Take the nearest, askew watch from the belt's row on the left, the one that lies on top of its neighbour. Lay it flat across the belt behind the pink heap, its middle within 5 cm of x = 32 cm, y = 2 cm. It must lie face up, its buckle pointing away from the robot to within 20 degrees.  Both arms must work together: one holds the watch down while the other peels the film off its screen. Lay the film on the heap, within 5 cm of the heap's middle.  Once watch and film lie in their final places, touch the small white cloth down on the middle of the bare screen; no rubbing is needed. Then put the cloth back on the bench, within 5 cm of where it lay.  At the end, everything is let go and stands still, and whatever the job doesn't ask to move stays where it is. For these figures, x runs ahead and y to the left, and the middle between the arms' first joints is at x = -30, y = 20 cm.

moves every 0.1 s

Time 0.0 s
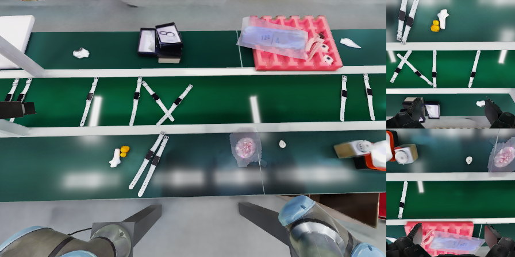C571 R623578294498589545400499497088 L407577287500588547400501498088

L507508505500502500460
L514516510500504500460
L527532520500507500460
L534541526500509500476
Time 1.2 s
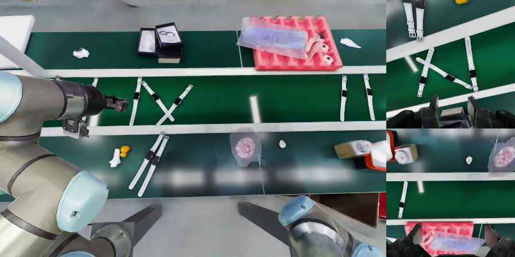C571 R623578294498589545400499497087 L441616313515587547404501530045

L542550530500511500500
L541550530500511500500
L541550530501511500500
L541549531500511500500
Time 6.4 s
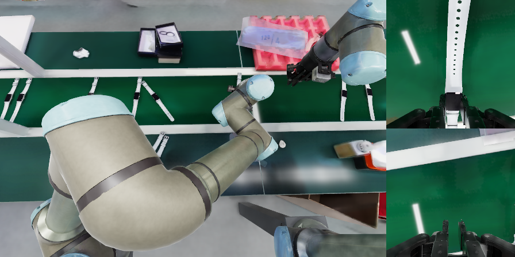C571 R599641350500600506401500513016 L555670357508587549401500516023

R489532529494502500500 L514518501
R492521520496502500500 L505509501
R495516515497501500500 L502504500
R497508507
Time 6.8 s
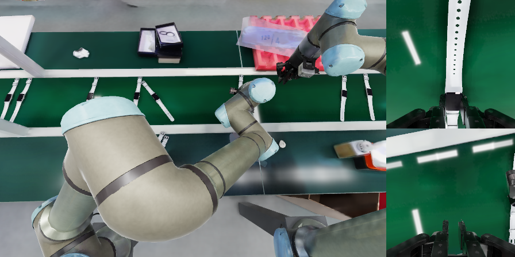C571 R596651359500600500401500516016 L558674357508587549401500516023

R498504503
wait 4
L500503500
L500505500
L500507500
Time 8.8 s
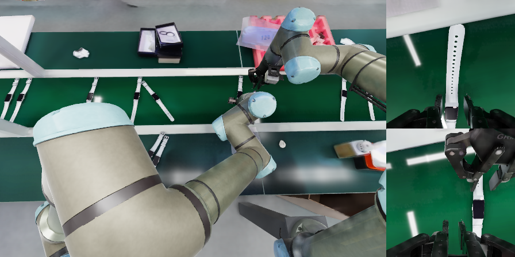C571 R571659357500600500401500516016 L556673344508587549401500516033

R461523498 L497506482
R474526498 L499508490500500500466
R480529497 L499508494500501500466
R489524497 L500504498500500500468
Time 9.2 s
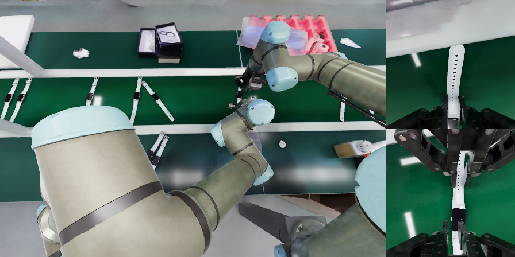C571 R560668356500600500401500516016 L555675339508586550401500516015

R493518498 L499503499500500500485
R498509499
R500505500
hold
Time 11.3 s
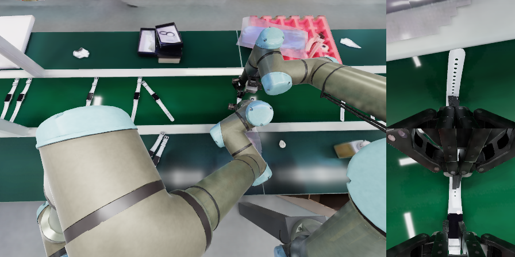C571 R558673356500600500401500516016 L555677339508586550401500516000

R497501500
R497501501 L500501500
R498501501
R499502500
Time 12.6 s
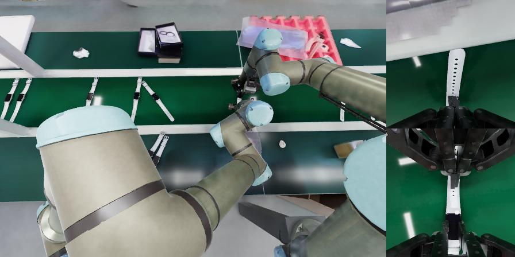C571 R557674356500600500401500516016 L555677339508586550401500516000

R500498499
R500498498
R500497498
R500497499
R500498500
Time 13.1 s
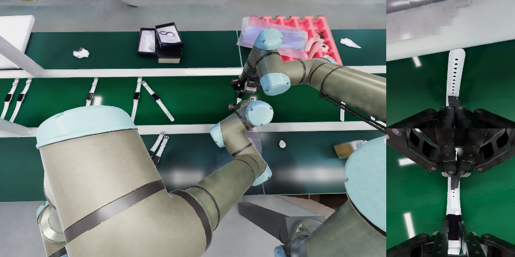C571 R557674355500600500401500516016 L555677339508586550401500516000

R500498500
R500498500501500500511
R500499500501500500511
R500500500500500500511
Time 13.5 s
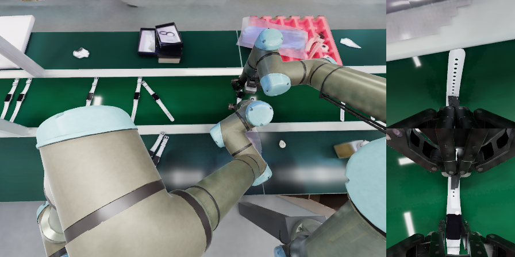C571 R557674356500600500401500516027 L555677339508586550401500516000

L500500500
hold
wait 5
R500502500
R500504500
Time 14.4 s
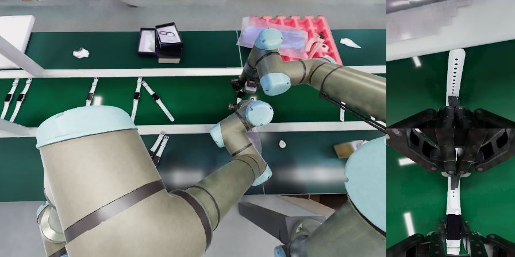C571 R557674356500600500401500516027 L555677339508586550401500516000

R500503500
hold
hold
hold
L500500500
L500499500
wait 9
R500499500
hold
hold
hold
hold
hold
hold
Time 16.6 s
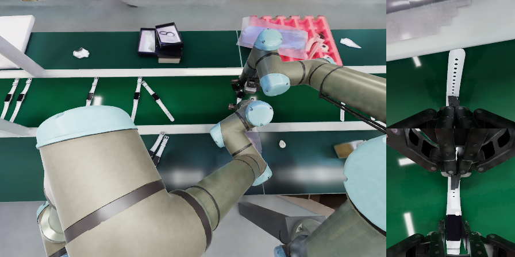C571 R557675356500600500401500516027 L555677339508586550401500516000

R500500500500500500483
R500500500500500500483
R500500500500500500483
R500500500500500500490 L500499500
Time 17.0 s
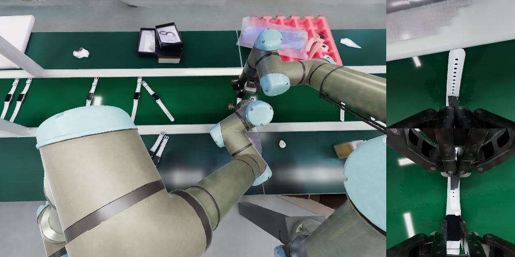C571 R557675356500600500401500516020 L555677339508586550401500516000

R500500500500500500490
R500500500500500500490
L500498500
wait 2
R500499500498500500490
R500498500496500501490
R500498500493500501490
R500499500491500502490 L500499500
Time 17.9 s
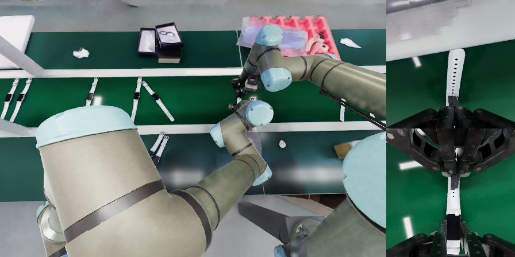C571 R557673355499600494401500516020 L555677339508587550401500516000

R500499501488500502490
R500498501487500503490
R500497501486500503490
R500496501487500503490
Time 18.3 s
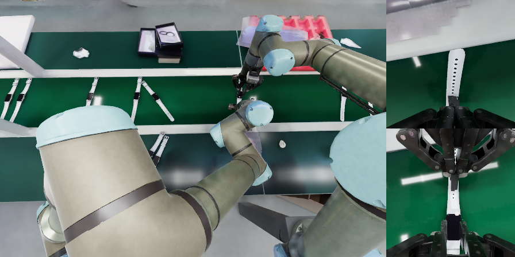C571 R557672356496597478401500516020 L555677339508587550401500516000

R500494501489500502490
R500493501491500501490
R500491501494500501490
R500489501495500501490
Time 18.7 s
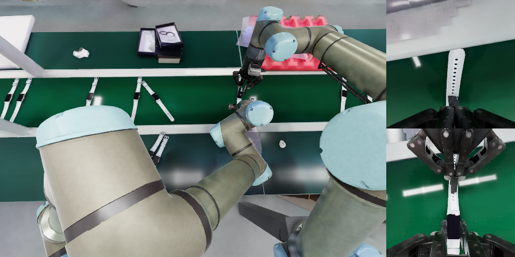C571 R557668356495594468401500516020 L555677339508587550401500516000

R499490500
R499492500
R499497500
R500498501
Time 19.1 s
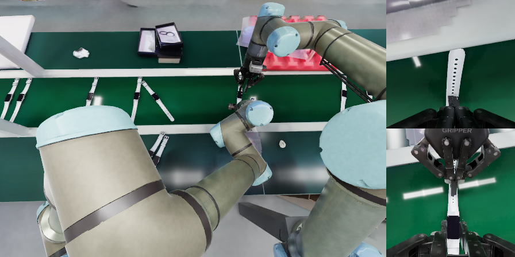C571 R557666356495594466401500516020 L555677339508587550401500516000

hold
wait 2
L498488497
L496476494
R504497490502500500490 L479462489500500500540
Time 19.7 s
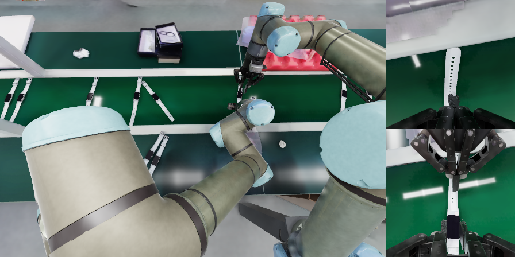C571 R557666356495594466401500516020 L553672337508587549401500516001

R508495479504500499490 L465456487500500499540
R515491457507500499490 L446462486500500499540
R519490446508500498490 L440470486500500499535
R517490434510500498490 L434477486500500500522
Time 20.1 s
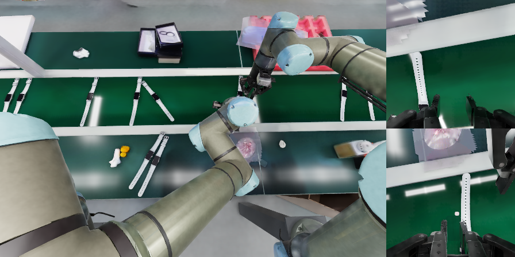C571 R563663341496597474401500516020 L534660332508587549401500516045

R513492433510500498490 L435476486500500500510
R504496430511500498490 L434476487
R498500430510500498490 L435476487
R490504430510500498490 L436477487
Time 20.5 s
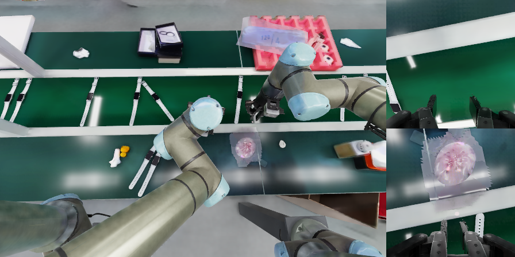C571 R565661316498599488401500516020 L510653326508587549401500516049

R486506432510500498490 L439478487
R485509439509500498490 L448481489
R487511446508500498490 L456484491
R492518462505500499490 L470489494
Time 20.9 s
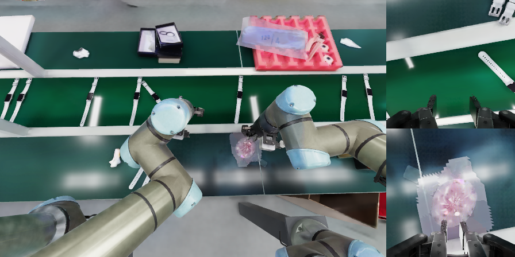C571 R561664296500600498401500516020 L493647322508587549401500516049

R495524473 L479491496
R498525486 L491495498
R499521491 L496497499
R500512496
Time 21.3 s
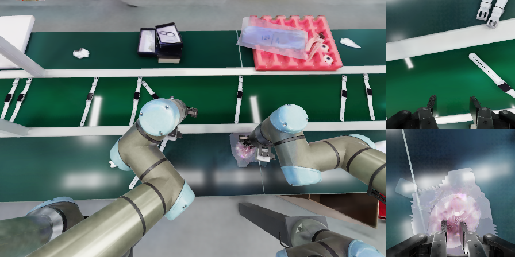C571 R560672289500600501401500516020 L488645321508587549401500516049

R500506497
R500502498
R500502499
R500502499
hold
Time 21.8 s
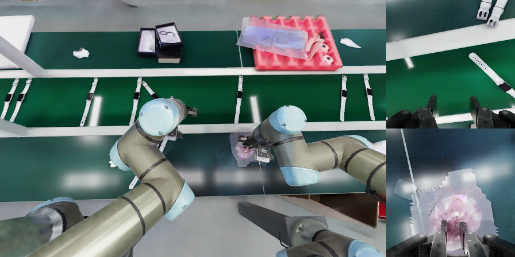C571 R560672289500600500401500516020 L488645321508587549401500516049

hold
hold
hold
R500500500500500500514
R500500500500500500509
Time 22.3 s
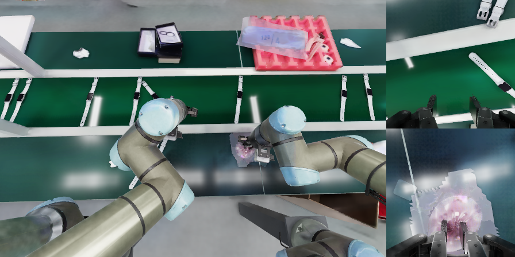C571 R560673289500600500401500516024 L488645321508587549401500516049

R502489500500500500509
R504479500
R522471502500500500520
R540473504500500500521
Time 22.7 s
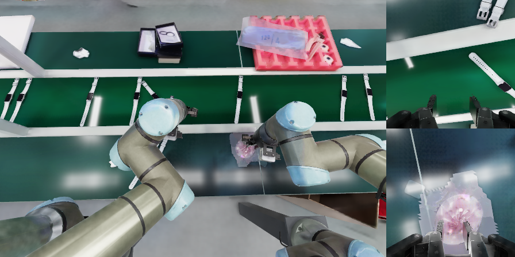C571 R562667289500600500401500516030 L488645321508587549401500516049

R558482506500500500520
R563490505500500500507
R563497505
R559498504
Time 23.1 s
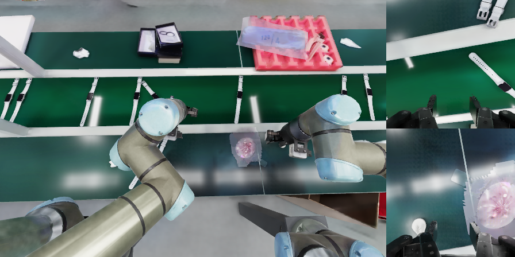C571 R586662291500600500401500516049 L488645321508587549401500516049

R548505503
R540509502
R525511501
R517510501
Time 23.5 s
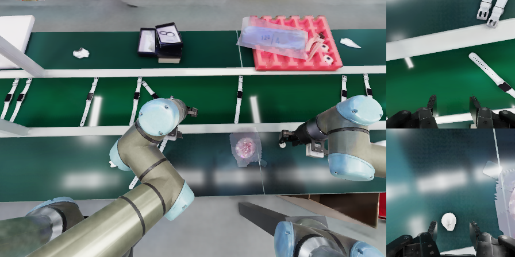C571 R599665292500600500401500516049 L488645321508587549401500516049

R507506500
R504503500
hold
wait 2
R501507501
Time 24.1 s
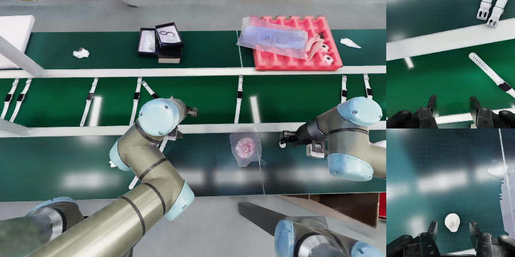C571 R600667292500600500401500516049 L488645321508587549401500516049

R501515502
R500521502
R500520501
R500515500
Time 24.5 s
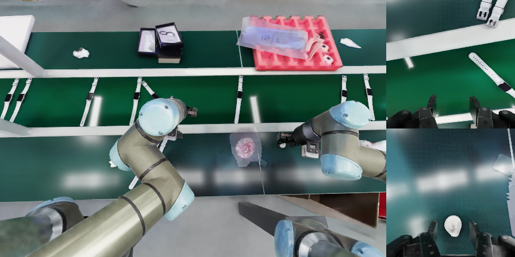C571 R601673293500600500401500516049 L488645321508587549401500516049

R500512500
R500506500
R500503500
hold
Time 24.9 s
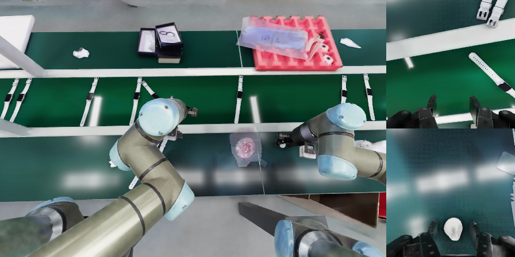C571 R601675293500600500401500516049 L488645321508587549401500516049

hold
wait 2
R500500500501500500460
R500500500501500500460
R500500500500500500460
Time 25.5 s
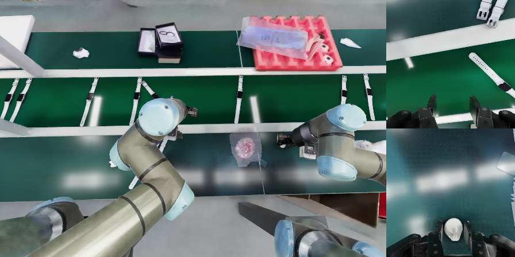C571 R601676293500600500401500516033 L488645321508587549401500516049

R500499501500500500467
R500500501500500500481
R500500500500500500484
R499500499500500500484
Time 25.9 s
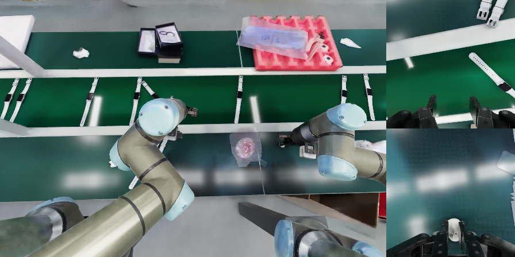C571 R601675293500600500401500516016 L488645321508587549401500516049

R499500499500500500484
hold
hold
hold
R500489500
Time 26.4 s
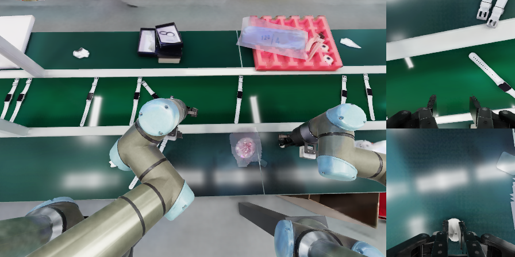C571 R600675293500600500401500516016 L488645321508587549401500516049

R500478501
R492464514
R484459526
R472471543
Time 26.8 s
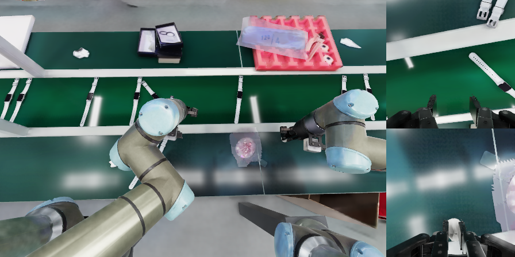C571 R597663299500600500401500516016 L488645321508587549401500516049

R466487551
R461501557
R462501557
R462501557
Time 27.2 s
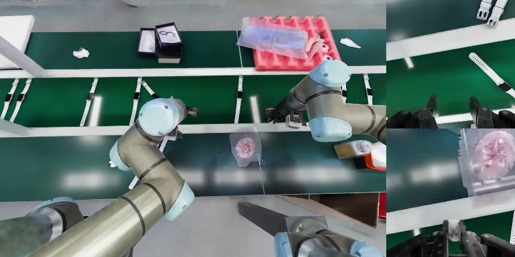C571 R583662318500600500401500516016 L488645321508587549401500516049

R462501557
R462501557
R462502557
R464504554
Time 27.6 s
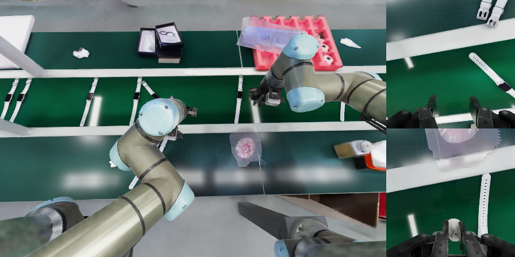C571 R568662339500600500401500516016 L488645321508587549401500516049

R466507551
R473513541
R478518533
R487518520
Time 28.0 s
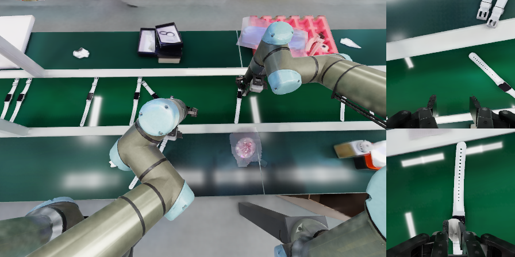C571 R559666353500600500401500516016 L488645321508587549401500516049

R491514514
R496508505
R498504503
hold
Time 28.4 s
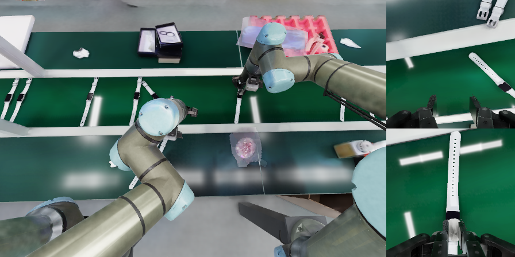C571 R557669355500600500401500516016 L488645321508587549401500516049

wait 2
R500505500
R500509500
R500511500
R500512499
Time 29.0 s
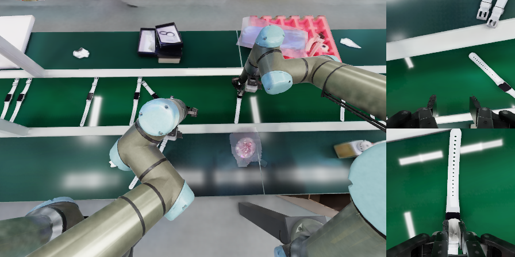C571 R557671356500600500401500516016 L488645321508587549401500516049

R500510499
R500509499
R500505500
R500503500
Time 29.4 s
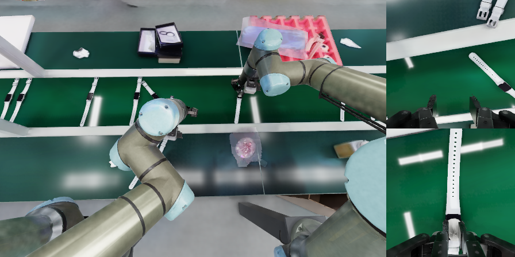C571 R557674356500600500401500516016 L488645321508587549401500516049

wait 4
R500497499
R500493499
R501483499
R501473500
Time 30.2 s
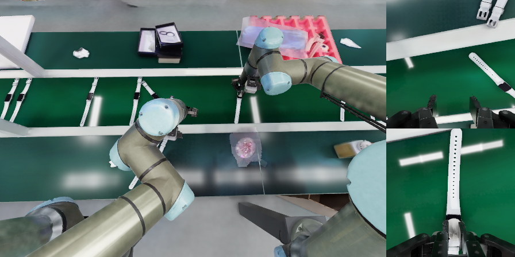C571 R557671355500600500401500516015 L488645321508587549401500516049

R511470485
R522472469
R533484451
R536492447
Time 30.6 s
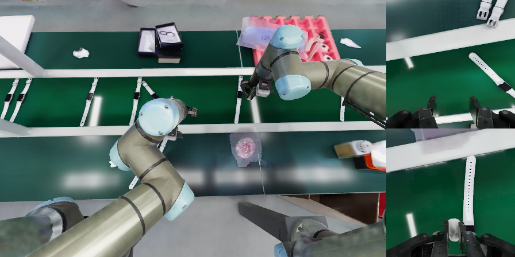C571 R565663343500600500401500516015 L488645321508587549401500516049

R538499444
R538499445
R538499444
R538499444
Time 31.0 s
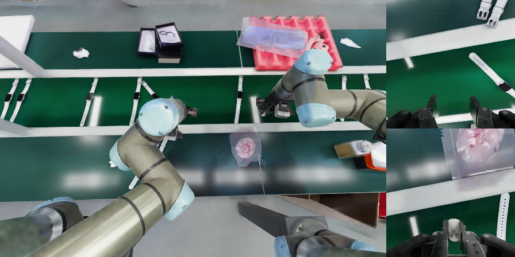C571 R578663326500600500401500516015 L488645321508587549401500516049

R537499445
R537500446
R533502451
R530504455500501501490
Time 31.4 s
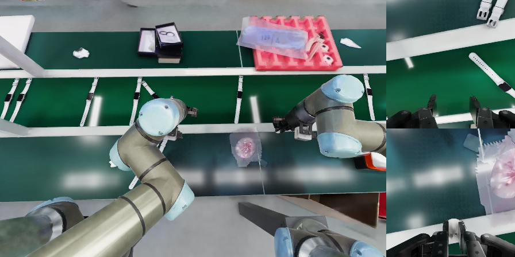C571 R593664304500600500401500516015 L488645321508587549401500516049

R523510465
R519515472
R513522481
R510525486
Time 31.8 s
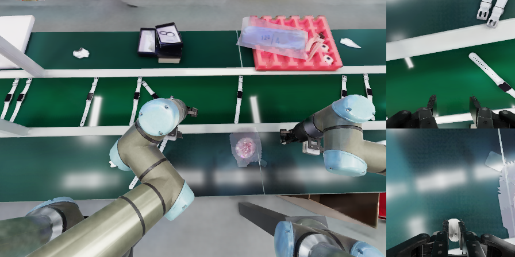C571 R599670295500600500401500517015 L488645321508587549401500516049

R505522492
R503517494
R501508497
R501504498
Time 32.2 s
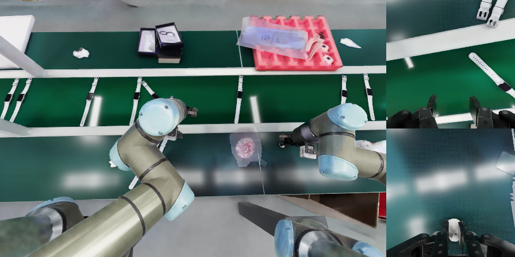C571 R601675293500600500401500517015 L488645321508587549401500516049

hold
hold
R500500500500500500534
R500500500500499500534
